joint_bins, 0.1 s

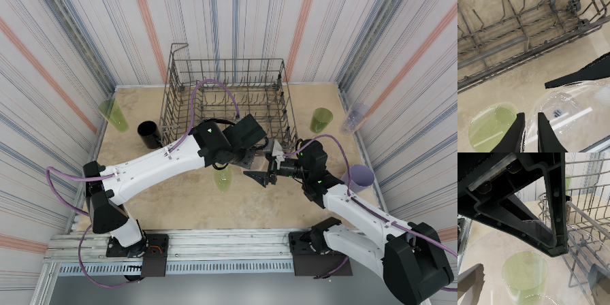R joints 25 58 22 22 -50 -10, 214 -69 212, 26 95 -16, 96 -27 -2, 79. L joints -62 99 97 -60 -14 -35, 234 -46 228, 43 -27 -86, -41 -91 7, 10. Camera -112 -5 845, 49 0 -87, -1 -100 -1

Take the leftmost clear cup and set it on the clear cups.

128 127 128 128 130 128 109 128 128 127 128 129 128 0
